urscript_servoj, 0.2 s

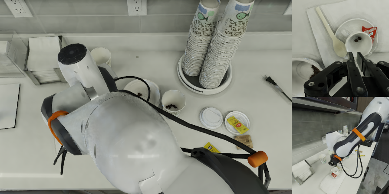R joints 31 30 5 -107 -6 137 38, 520 379 99, 0 -1 -100, -4 100 -1, 14. Camera 204 157 893, 44 7 -89, 14 -99 -1
servoj([0.5434, 0.5149, 0.0931, -1.8625, -0.0979, 2.3886, 0.6688])
rq_move(213)

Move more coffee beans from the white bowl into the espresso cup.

servoj([0.4955, 0.5443, 0.0580, -1.8172, -0.0626, 2.3739, 0.6936])
rq_move(212)
